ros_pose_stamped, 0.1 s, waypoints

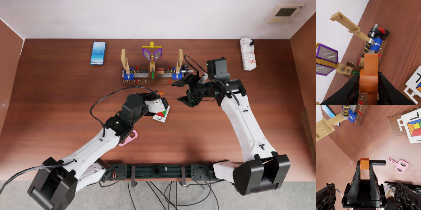R 317 -74 237, 20 75 -63, -66 -38 -65, 62. L 322 13 189, 71 -55 -43, -68 -37 -64, 18. Camera 38 5 903, 31 0 -95, 0 -100 0
right_pose: {position: {x: 0.3172, y: -0.0744, z: 0.2374}, orientation: {x: -0.827, y: 0.364, z: 0.065, w: 0.423}}
right_gripper: {position: 0.0620}
left_pose: {position: {x: 0.3225, y: 0.0126, z: 0.1891}, orientation: {x: -0.635, y: 0.561, z: -0.531, w: 0.034}}
left_gripper: {position: 0.0177}

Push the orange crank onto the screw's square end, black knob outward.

right_pose: {position: {x: 0.3183, y: -0.0573, z: 0.2300}, orientation: {x: -0.824, y: 0.367, z: 0.080, w: 0.424}}
right_gripper: {position: 0.0610}
left_pose: {position: {x: 0.3225, y: 0.0126, z: 0.1891}, orientation: {x: -0.633, y: 0.565, z: -0.528, w: 0.031}}
left_gripper: {position: 0.0000}
